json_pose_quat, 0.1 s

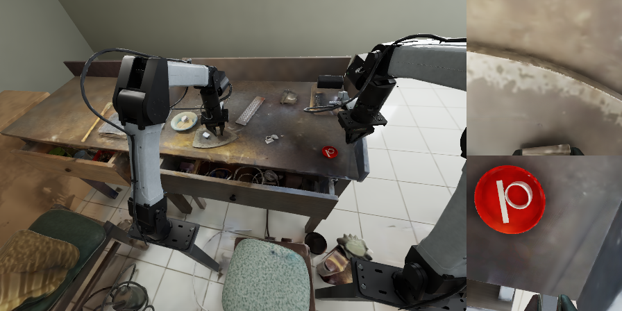R 353 -206 99, -2 0 -100, 26 -96 0, 9. L 399 245 27, -2 0 -100, 26 -97 -1, 22. Camera -94 -3 559, 57 24 -79, 23 -96 -12
{"right": {"position": [0.353, -0.206, 0.099], "rotation": [0.001, -0.991, -0.133, 0.008], "gripper": 0.009}, "left": {"position": [0.399, 0.245, 0.027], "rotation": [0.002, -0.991, -0.132, 0.011], "gripper": 0.022}}

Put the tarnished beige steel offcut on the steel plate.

{"right": {"position": [0.353, -0.206, 0.098]}, "left": {"gripper": 0.036}}
